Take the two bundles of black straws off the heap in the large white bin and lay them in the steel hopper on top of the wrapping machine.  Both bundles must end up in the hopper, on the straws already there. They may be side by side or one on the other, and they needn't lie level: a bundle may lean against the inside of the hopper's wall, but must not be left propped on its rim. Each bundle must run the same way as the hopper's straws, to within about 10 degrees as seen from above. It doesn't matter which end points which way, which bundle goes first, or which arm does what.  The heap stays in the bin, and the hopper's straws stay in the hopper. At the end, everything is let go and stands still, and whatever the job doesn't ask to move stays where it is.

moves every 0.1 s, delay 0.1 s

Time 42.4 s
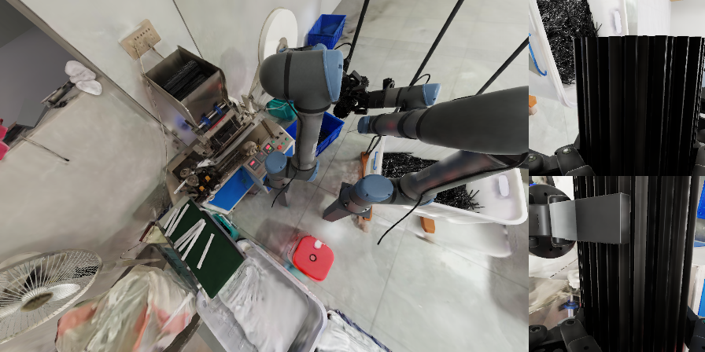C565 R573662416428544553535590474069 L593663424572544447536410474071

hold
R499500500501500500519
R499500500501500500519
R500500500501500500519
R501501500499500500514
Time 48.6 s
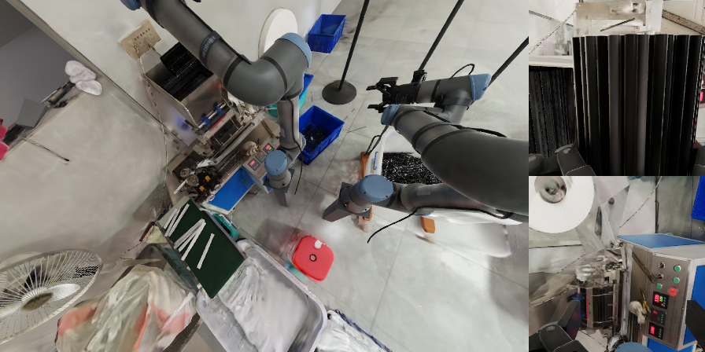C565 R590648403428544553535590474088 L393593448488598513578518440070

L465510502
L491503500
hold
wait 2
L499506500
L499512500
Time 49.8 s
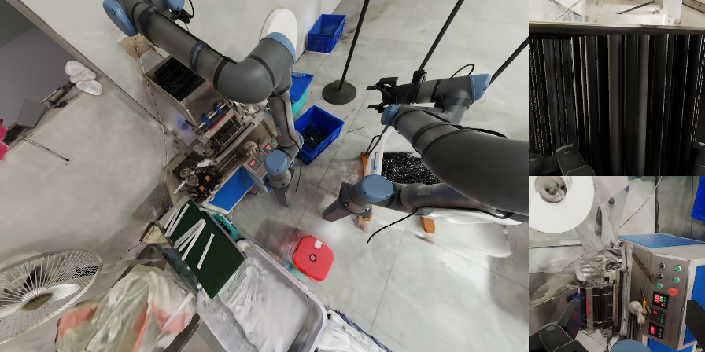C565 R590648403428544553535590474088 L384603448488598513578518440070

L501516499
L501515499
L501516499
L501516500
L501516500
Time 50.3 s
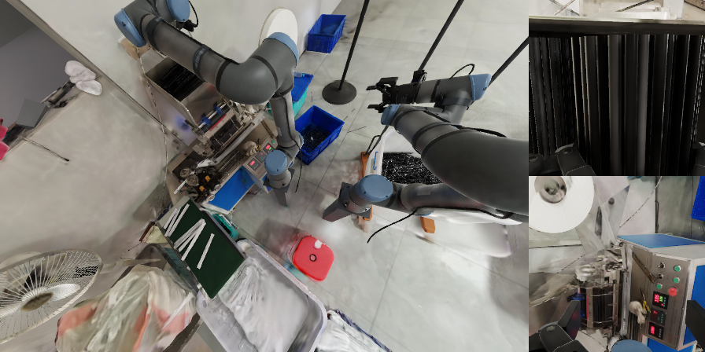C565 R590648403428544553535590474088 L384611448488598513578518440070

L501510500
L500510499
L501512499
L501516499
L500516500
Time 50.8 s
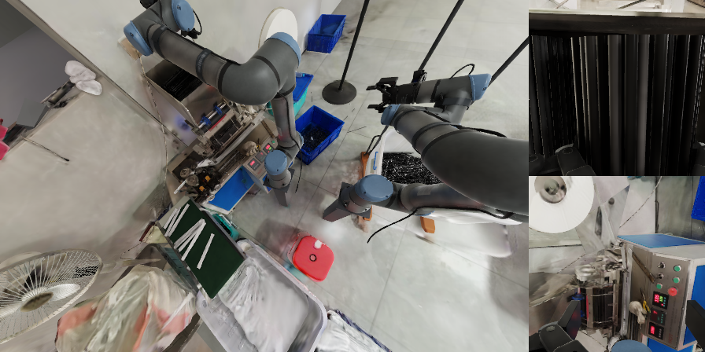C565 R590648403428544553535590474088 L384617448488598513578518440070

L500516500
L500516500
L501516499
L501510499
L501509499
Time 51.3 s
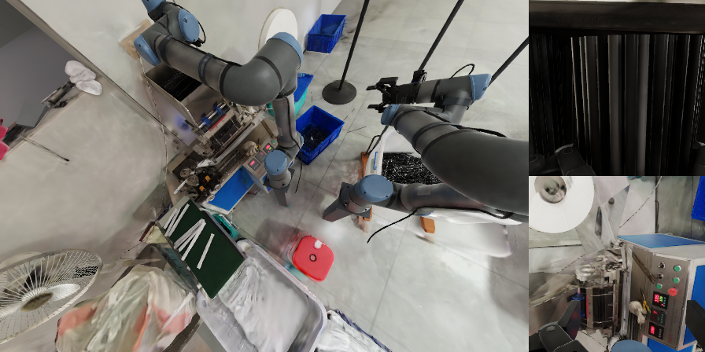C565 R590648403428544553535590474088 L384624448488598513578518440070

L500509500
L500510500
L500508499
L501504499499500500519
L501503499499500500519
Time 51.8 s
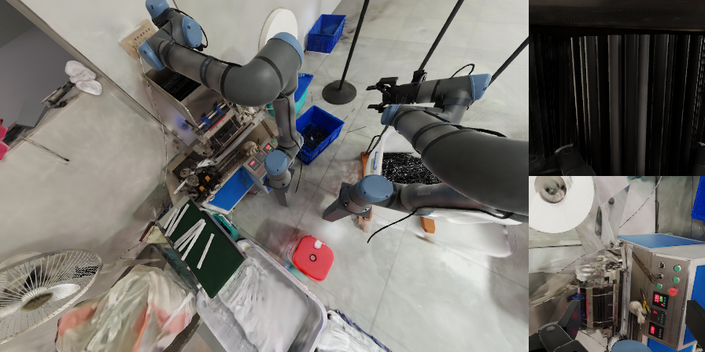C565 R590648403428544553535590474088 L384627448488598513578518440070

L501500500500500500519
L500500500500500500515
L501495499
L501489498
L503476497
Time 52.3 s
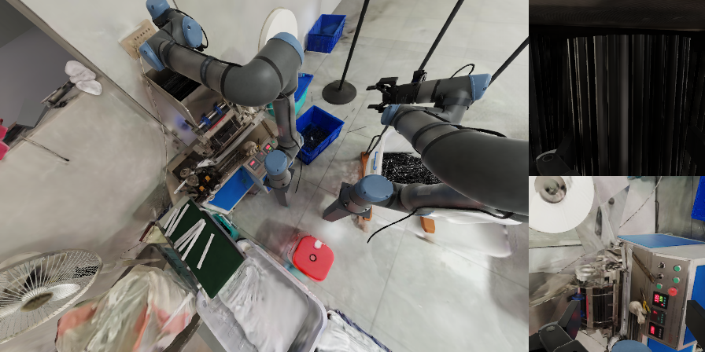C565 R590648403428544553535590474088 L384626448488598513578517440088

L503466496
L505451494
L505444493
L506438493
L506439493
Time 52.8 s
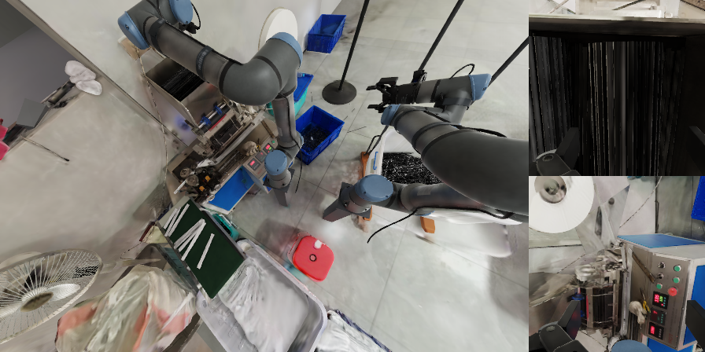C565 R590648403428544553535590474088 L386605446488598513578517440088

L506445493
L506451493
L504465495
L503473497
L501488498
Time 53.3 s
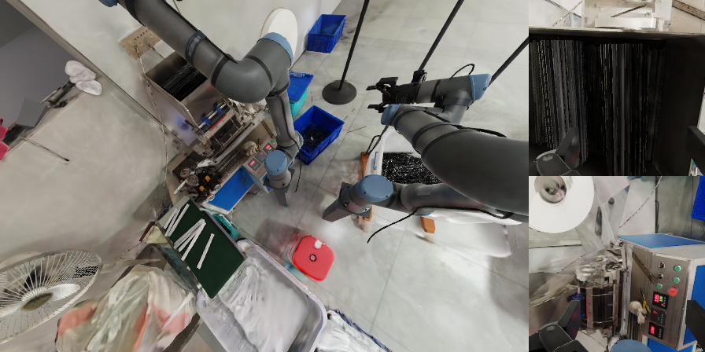C565 R590648403428544553535590474088 L389584443488598513578517440088

L501495499
hold
hold
hold
hold
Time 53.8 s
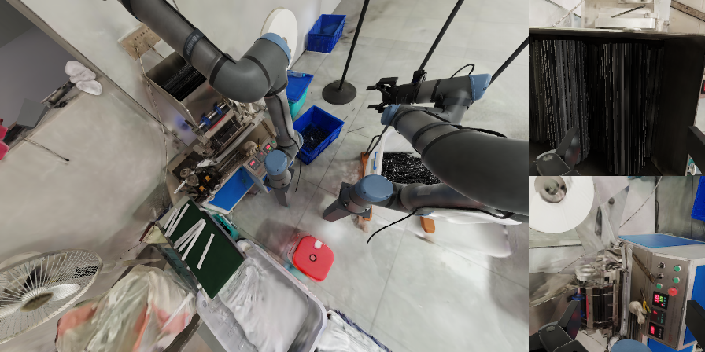C565 R590648403428544553535590474088 L389583443488598513578517440088

hold
hold
hold
hold
hold
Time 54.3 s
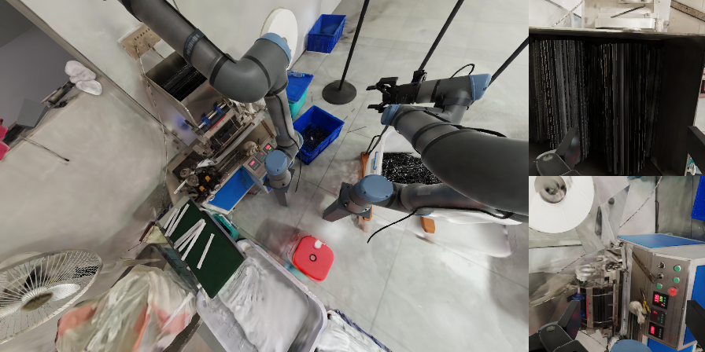C565 R590648403428544553535590474088 L389583443488598513578517440088

hold
hold
hold
hold
hold
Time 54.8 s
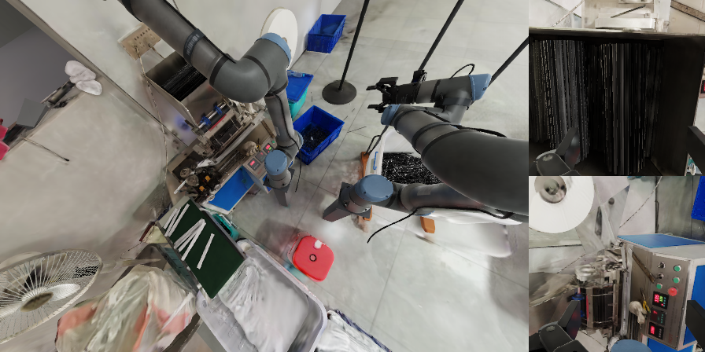C565 R590648403428544553535590474088 L389583443488598513578517440088

done
